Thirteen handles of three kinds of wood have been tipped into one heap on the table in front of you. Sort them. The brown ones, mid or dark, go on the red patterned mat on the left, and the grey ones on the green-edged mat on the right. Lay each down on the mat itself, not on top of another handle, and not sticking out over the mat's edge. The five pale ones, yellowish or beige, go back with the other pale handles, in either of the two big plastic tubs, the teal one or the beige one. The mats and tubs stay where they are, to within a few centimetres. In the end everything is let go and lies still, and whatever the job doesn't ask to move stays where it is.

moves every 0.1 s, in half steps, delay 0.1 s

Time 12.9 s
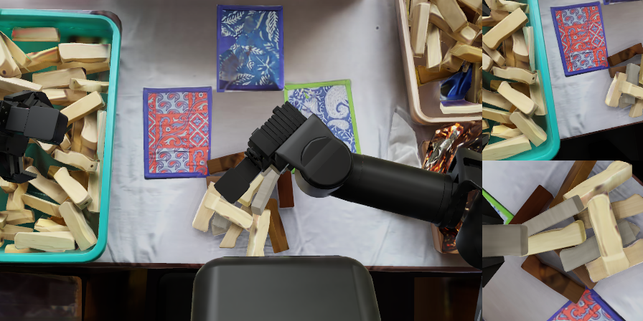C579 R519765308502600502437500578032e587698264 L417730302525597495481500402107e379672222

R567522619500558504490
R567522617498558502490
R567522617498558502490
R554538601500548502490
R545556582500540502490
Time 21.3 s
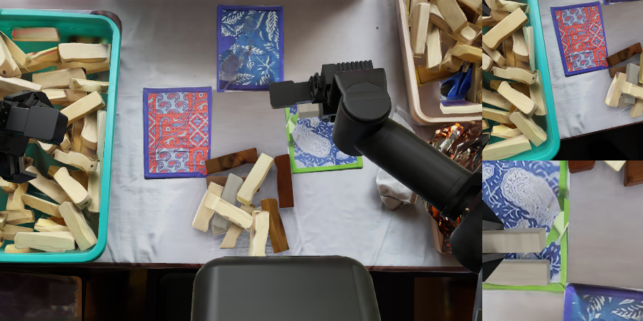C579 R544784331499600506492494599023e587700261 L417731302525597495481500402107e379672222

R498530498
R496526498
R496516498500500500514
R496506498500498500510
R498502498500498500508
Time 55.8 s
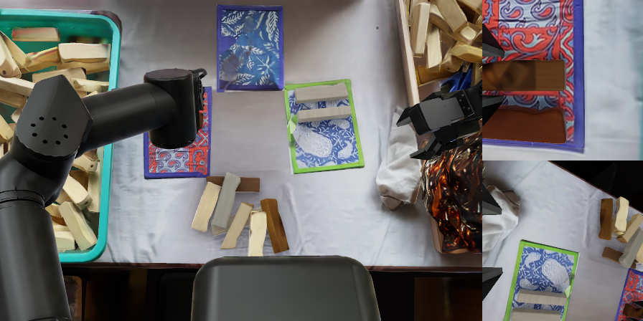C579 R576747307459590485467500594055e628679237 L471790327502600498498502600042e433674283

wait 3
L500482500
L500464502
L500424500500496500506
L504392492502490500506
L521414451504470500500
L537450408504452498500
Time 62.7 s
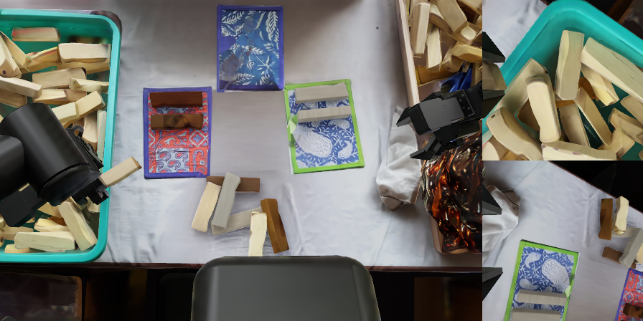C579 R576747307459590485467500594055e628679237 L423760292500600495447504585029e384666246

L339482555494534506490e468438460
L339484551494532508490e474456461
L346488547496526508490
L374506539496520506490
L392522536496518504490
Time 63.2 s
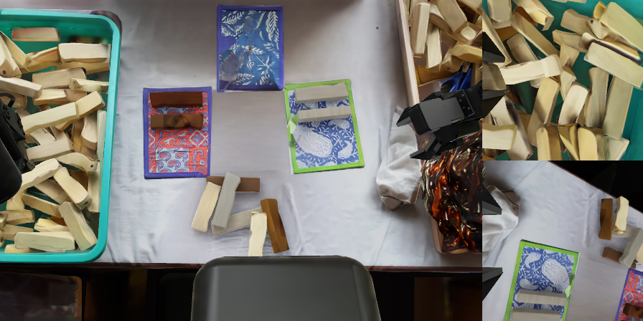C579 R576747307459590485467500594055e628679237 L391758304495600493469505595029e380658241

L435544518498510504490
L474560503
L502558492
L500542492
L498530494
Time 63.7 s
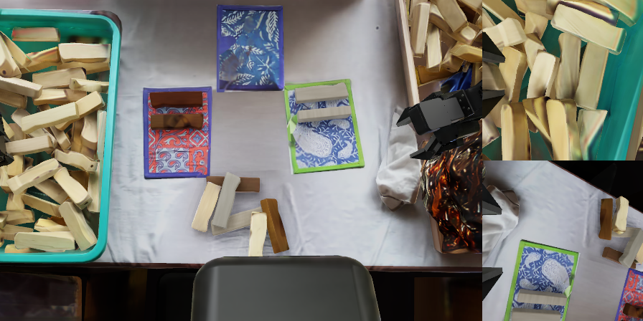C579 R576747307459590485467500594055e628679237 L383769307493600494473504596029e382661245

L498528494e509500520
L500520494498500500514e507496518
L496504502498502502514
L498500504500500500512
hold
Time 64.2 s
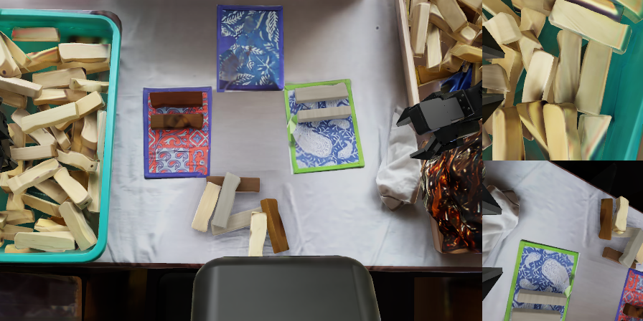C579 R576747307459590485467500594055e628679237 L384772306494600493473505596041e383661247

hold
hold
hold
hold
hold
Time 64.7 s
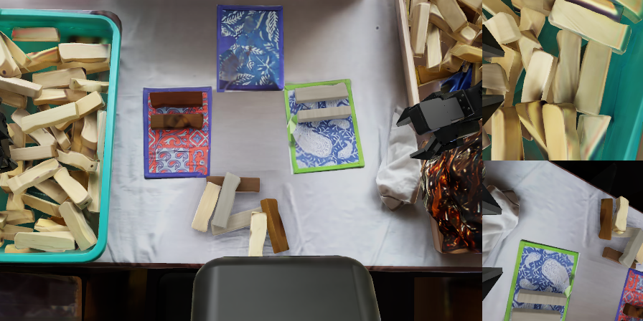C579 R576747307459590485467500594055e628679237 L383772306494600493473505596041e382660246

hold
L500482502
L502464502
L512426503
L522396503502496500500
L565426488506482498500
L603468470508470496500
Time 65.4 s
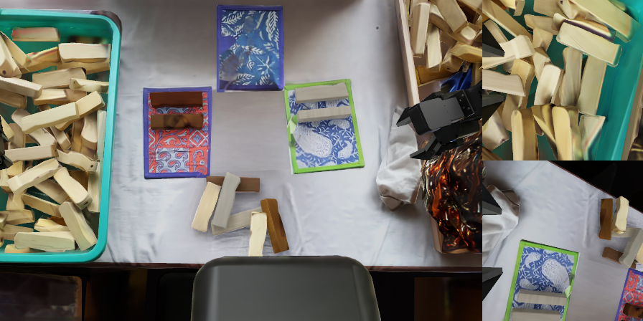C579 R576747307459590485467500594055e628679237 L392757303494600493463504593041e381657244

L627500449504472494500
L627508447502472496500
L627514445502472496508
L625514447504470496508
L623516445502470494506
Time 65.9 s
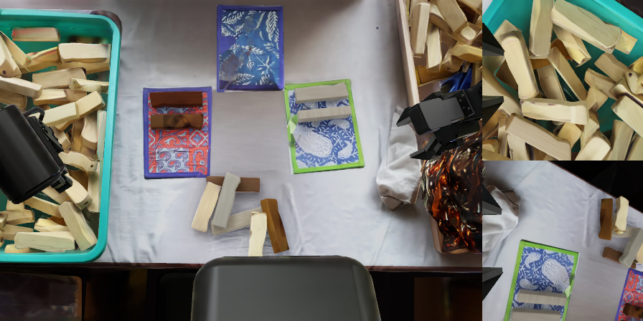C579 R576747307459590485467500594055e628679237 L420759292499600496441502580047e383661247

L627516443502468494500
L629518441502466496500
L635520438504462496500
L640520432502462498500
L636522424500464498500
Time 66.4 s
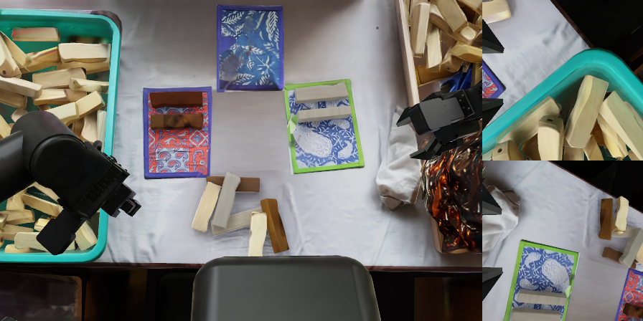C579 R576747307459590485467500594055e628679237 L454763279502600502417500556049e390675251

L628520427500470496500
L622518431502470496500
L628518431502470496500e555590487
L630516427500470496500e569600478
L632518427500470494500
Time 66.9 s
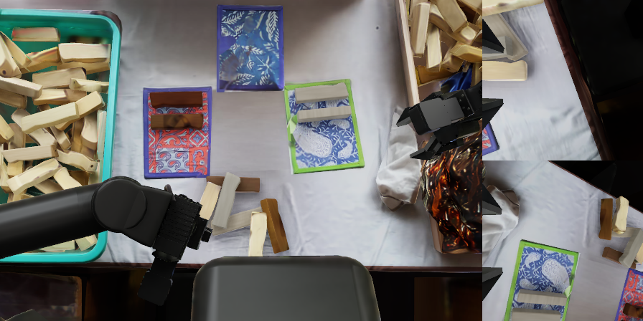C579 R576747307459590485467500594055e628679237 L484767265501600508404499528049e404694249

L630520429502470496500
L613542436502474496500
L597564443500478496500
L554562463498488500500
L527550476
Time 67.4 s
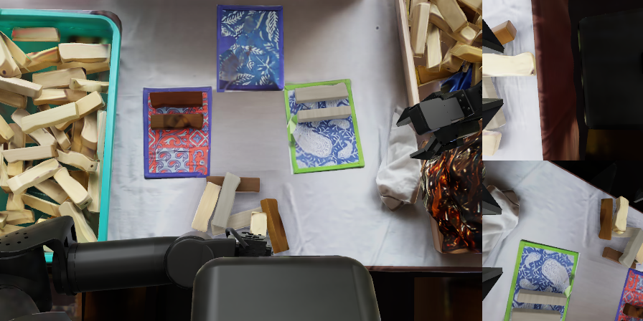C579 R576747307459590485467500594055e628679237 L506779254501599510401500510049e419709244

L504526496
L500508496
hold
hold
L502514500
L502528502498500498500
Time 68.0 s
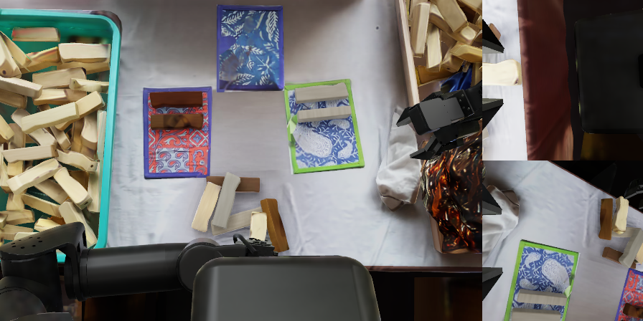C579 R576747307459590485467500594055e628679237 L506782254501599510400500510049e422711243

L500532502
L498528502
L500522500
L500520500
L502520498
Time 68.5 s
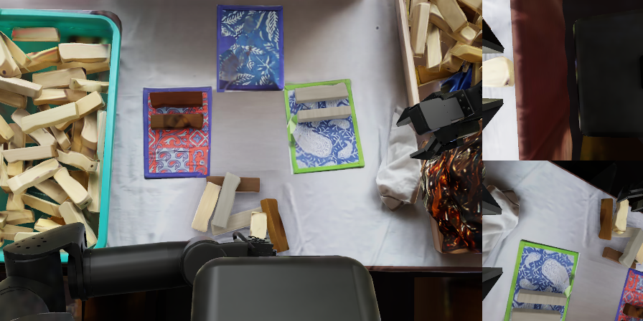C579 R576747307459590485467500594055e628679237 L506788255502600509400501509049e423712243

L500520498
L500512498498500500460
L500504500498500502460
L502500500500500500462
L500500502500500500469
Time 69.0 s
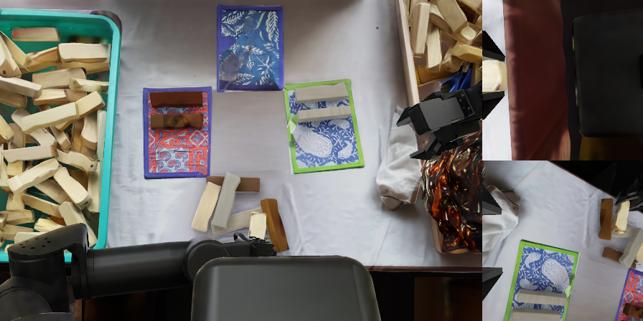C579 R576747307459590485467500594055e628679237 L506791254501600509400500509031e424712242

L500500500500500500469
L500500500500500500469
L500488500
L500478500
L500458502
L500444504
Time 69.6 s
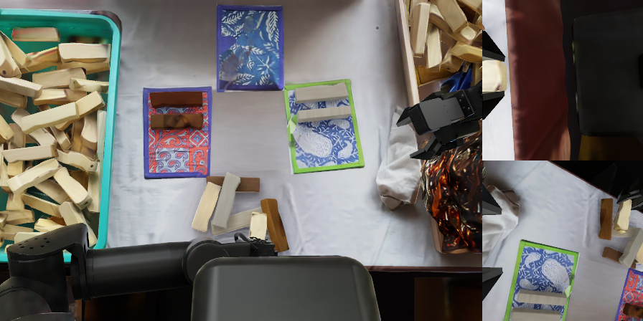C579 R576747307459590485467500594055e628679237 L506785254500600508400500510031e423712243

L502450506
L502464506
L498482504
L500492504
L498498504
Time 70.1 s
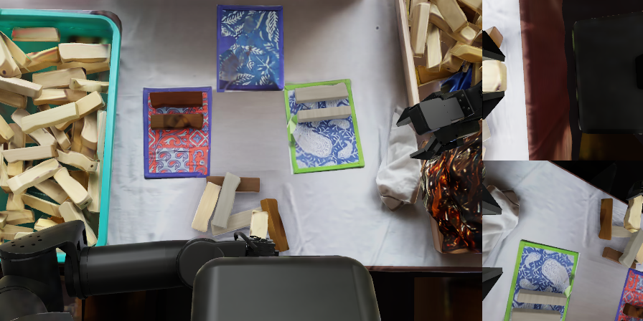C579 R576747307459590485467500594055e628679237 L506780254501600508400500510031e422711243

hold
hold
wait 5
L488486501
L474472503498502500490
L437454512496504500490
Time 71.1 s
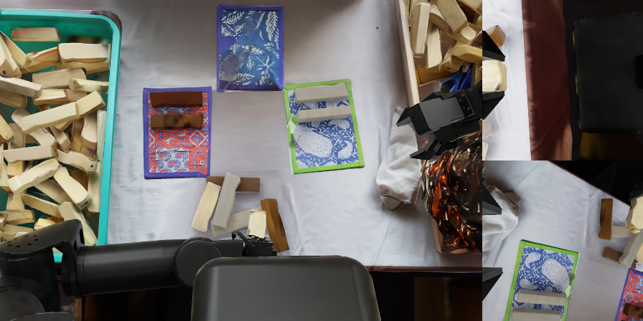C579 R576747307459590485467500594055e628679237 L504777254501600507400500510031e417707244

L407442517494506500490
L377454525494506502490
L367466527494506500490
L357474528494504502490
L355476528494504504490
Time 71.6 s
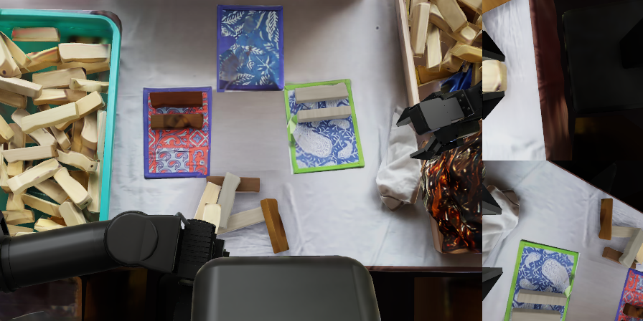C579 R576747307459590485467500594055e628679237 L472765258503600498401503516031e395688241

L355478526492506504490
L355478528492506504490
L355478530492504504490
L355478530492502504490
L355478528492504504490
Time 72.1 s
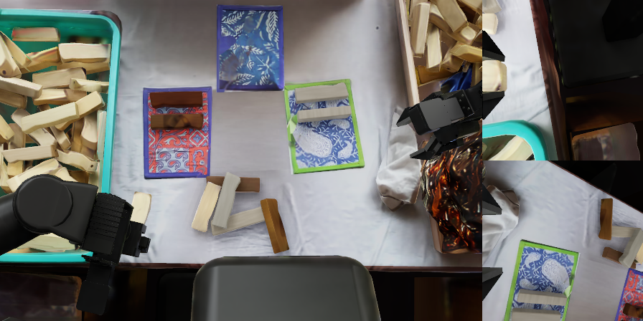C579 R576747307459590485467500594055e628679237 L442760262502599490403504522031e381669235

L353478526492504504490
L355478528494504506490
L359480528492502506490
L407518519494500504490
L451554513
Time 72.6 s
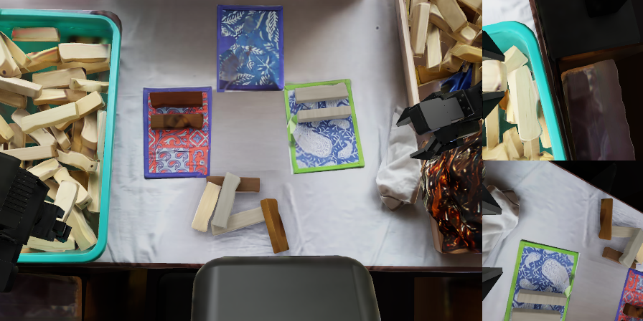C579 R576747307459590485467500594055e628679237 L408759269498599484403502526031e377660231

L490556497
L499542490e506530502
L502532494e506528500
L501532490
L499520490496502498514
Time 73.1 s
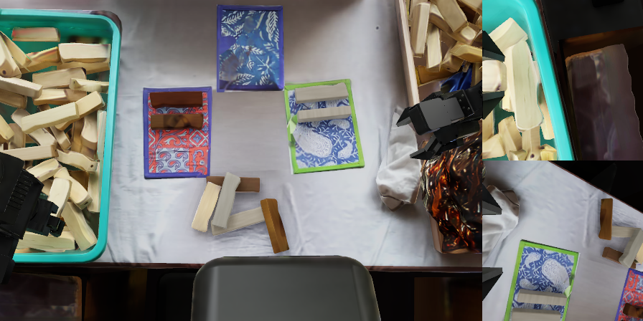C579 R576747307459590485467500594055e628679237 L408768269498599483403503526031e378664232

L500508494498500498514
L500504496500500500512
L500504496
L498502496
L498502496
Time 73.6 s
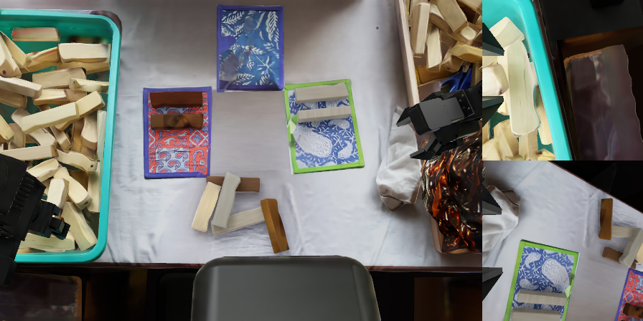C579 R576747307459590485467500594055e628679237 L408768268499599483403503526044e378665232

L498502496
hold
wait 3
L500482502
L500466506
L511430517
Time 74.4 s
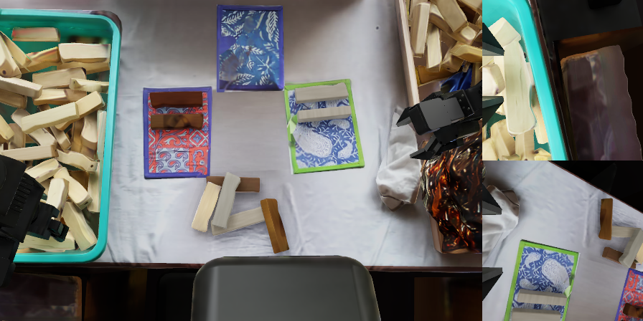C579 R576747307459590485467500594055e628679237 L407766268499598482403503526044e378664232

L519404525502498498500
L565438522506490494506
L605484514507482490506
L632514495503484484505
L632524491501484486500
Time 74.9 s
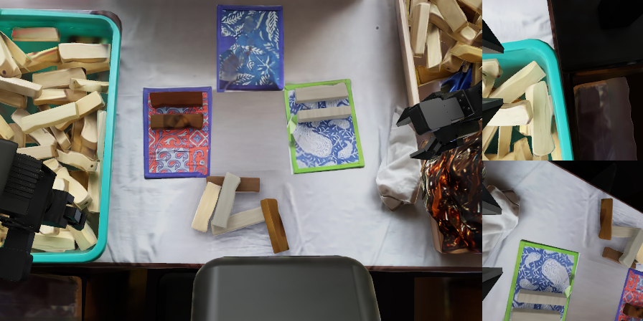C579 R576747307459590485467500594055e628679237 L426755271507599486402509515049e378663233

L636528489501484486500
L635528487503484484500
L635526487503484484500
L635526487503484486500e534580502
L637524486503484486500e544590498
